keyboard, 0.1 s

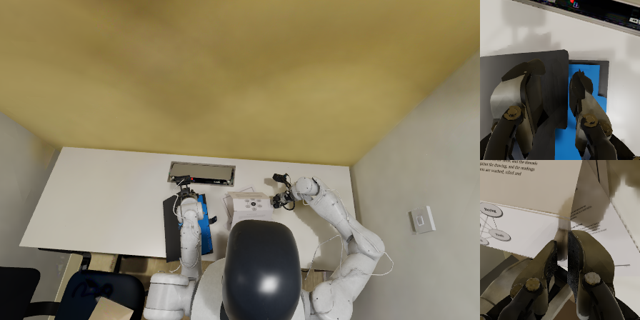R 174 1216 332, -57 82 -7, 81 58 8, 8. L -261 1200 383, -23 76 61, 97 12 22, 20. Camera 1362, 0 90 43, 100 0 0

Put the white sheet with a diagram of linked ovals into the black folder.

R> a8 f1 s1 l1 x6 L> x3
